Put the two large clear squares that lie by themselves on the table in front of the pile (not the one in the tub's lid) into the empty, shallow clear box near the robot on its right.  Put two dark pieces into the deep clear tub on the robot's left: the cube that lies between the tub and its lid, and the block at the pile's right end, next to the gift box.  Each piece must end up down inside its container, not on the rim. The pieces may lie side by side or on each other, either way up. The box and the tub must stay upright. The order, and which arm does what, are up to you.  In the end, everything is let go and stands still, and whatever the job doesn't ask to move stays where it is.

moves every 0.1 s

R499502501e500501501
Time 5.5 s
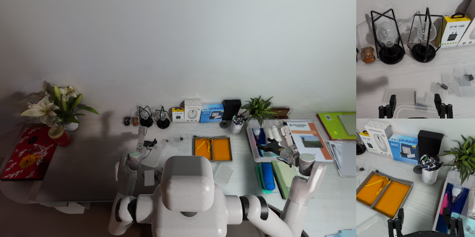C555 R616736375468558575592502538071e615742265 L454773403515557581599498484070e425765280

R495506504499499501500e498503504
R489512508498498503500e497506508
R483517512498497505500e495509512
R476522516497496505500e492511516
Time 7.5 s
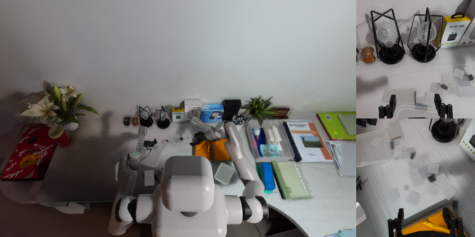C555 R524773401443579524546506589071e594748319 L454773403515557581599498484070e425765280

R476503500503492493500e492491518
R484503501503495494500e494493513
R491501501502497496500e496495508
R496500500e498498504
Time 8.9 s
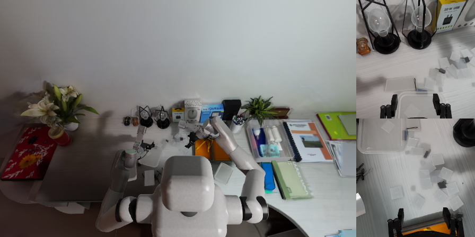C555 R514776399454588515527498596071e594738332 L452774398520567571597499474065e412758283

R503500503501492492493 L488502488492507507500
R501500502501492492495 L488502489492507507500
R499499502501495496500e504480512 L492502494495504505500
R498499501501495496500e504478513 L490501494496504505495
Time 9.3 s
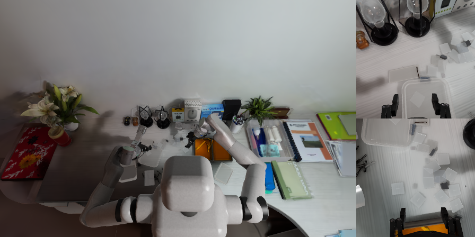C555 R514776398461591510516496599064e594730338 L448775393520576561593504464060e397745288

R504501503501493492500 L493503489493506504495e474466507
R501500502501492493500 L489502488492507505500e471459510
R499499502501495496500 L490500494496504505500
R499500501501495496493e499480511 L491500494495504504500
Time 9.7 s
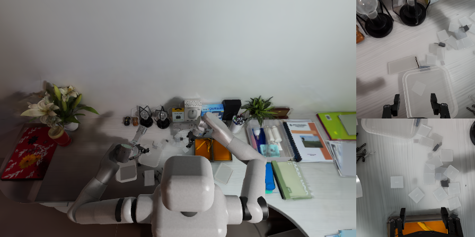C555 R515777399467594507508495600064e594725341 L445776390520582554590505458057e390734290

R499501500500493494493e497474514 L494503489492506504500e484468509
R502499503502492492500 L489502490492507506500e483461510
R500498503501495495500 L491500494496504504500
R498499501500494496500 L491499494496504504492
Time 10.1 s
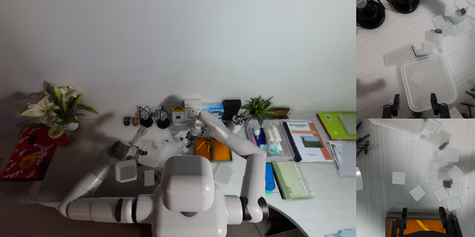C555 R514778398475597504497495600057e591716346 L443777385520588543586505449055e384722294

R499501500500493494500e492477510 L493502490493506504492
R498501500501492493500e491474511 L489501491493506505494
R500498504502494495500 L490499495496504504500
R499498502501495496494 L491499495496503504495
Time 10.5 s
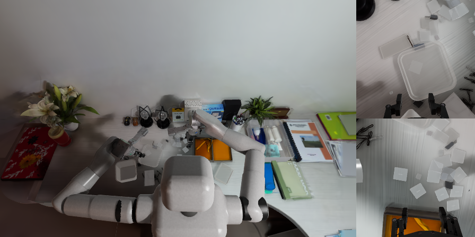C555 R514778398482598502488496599056e588709349 L440778381519592533581505442048e382713297

R499500499500495496494 L493501493495504503500
R498500499500494496500e491479507 L492499494495504503500
R498500500500495496500e491476507 L492498495496504504500
R501498505502495495500 L493498496496504504500
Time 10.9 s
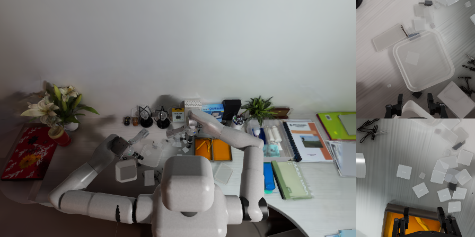C555 R513779397487599500482498598052e586704352 L439779378517595525578503437045e381706299

R499498503502497498500 L495498499498502502500
R499500500501498498500 L495497501499501502500
R500501500500497497500e493483504 L495499497498502502500
R499501500500497497500e491479504 L496499497497502502500
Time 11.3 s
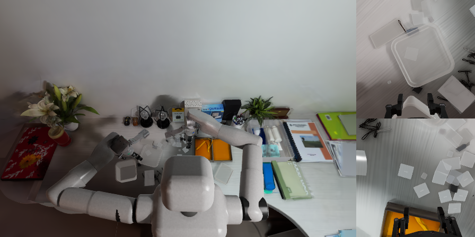C555 R513779397490600499477499597052e583700353 L437779376515597521575503434045e381702301

R501498504502497497500 L496499498498502502500
R499498502501497498500 L497499498498502501500
R499500500500497498500 L497499497498502501500
R499500500500497498500e492486502 L497500498498502502500
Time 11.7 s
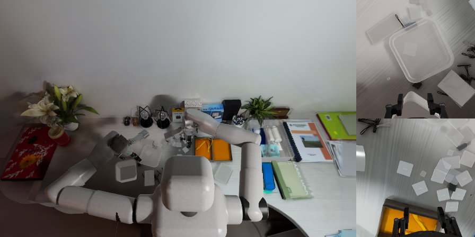C555 R513779398494600500474498596052e581697354 L436779374514598517574502432045e381699302

Re492484502 L498499499498502502500
R500498503501498498500 L498499498498502501500
R500499502501498498500 L498499499
R499500500500497498495 L498500498499502501494
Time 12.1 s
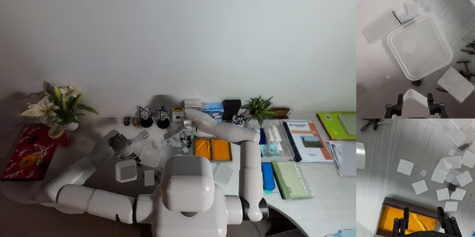C555 R513779398497600500471499596051e578692354 L435779373512598514571501430044e382696303

R499501499500498499495 L497501497498502502494
R500501500500498498500e491486501 L497500498498502502500
R500501500500497498500e490484501 L498499498498502501500
R501498503502497497500 L498500498498502501500
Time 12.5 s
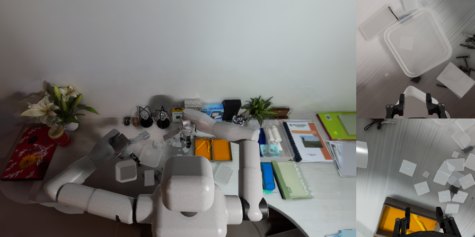C555 R513780397498600499468500595047e576689355 L434779372511599511569500428039e382695304

R500499502 L498500499
hold
hold
hold
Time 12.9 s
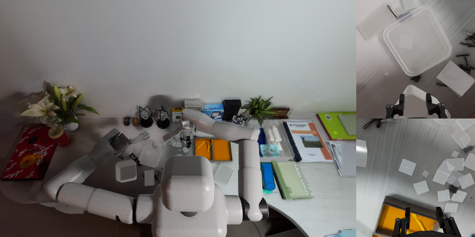C555 R513779397499600500467500594047e575689355 L434779372511599510569500427039e382694305

hold
hold
hold
hold
R500503500500498500500 L501503500497501503500
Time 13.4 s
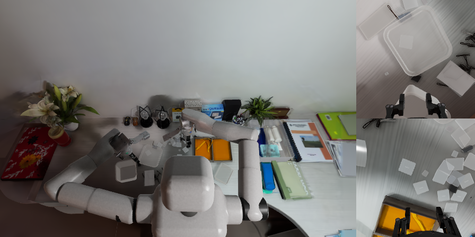C555 R513779397500600500467500595047e575688355 L434779372510599510569500427039e382694305

R500506501500497500500 L503506501495502505500
R501511501500496499500 L504508504494505508500
R501515500499495499500 L505510503493505509500
R500514499499496500500 L504510503494505508500
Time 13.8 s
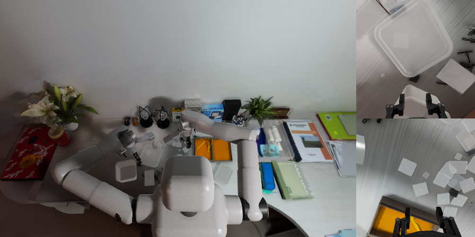C555 R513783398500600500462500592047e573690355 L436783372501600501565500424039e388687317

R501512499500497500500e496500500 L502508503495504507500
R501512499500496500500e495498500 L501507501495503506500
R501510501500496499500 L501506501496503505500
R500508501500497500500 L502506500497502504500
